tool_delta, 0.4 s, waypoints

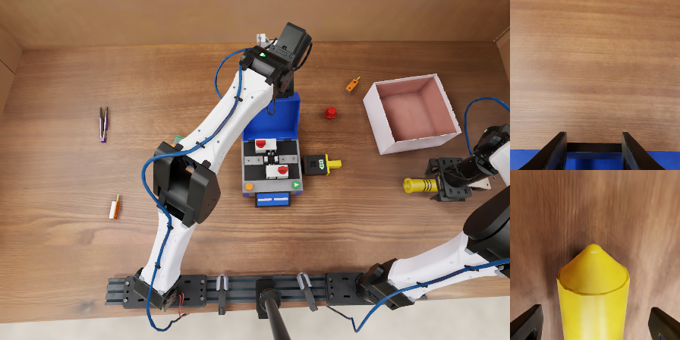R 493 764 202, -4 100 -1, 1 -1 -100, 69. L 39 633 432, -1 86 50, 100 -2 5, 36. Camera 787, 0 95 31, 100 0 0

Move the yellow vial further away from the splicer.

R500500500500500500501 L497500525501497501495
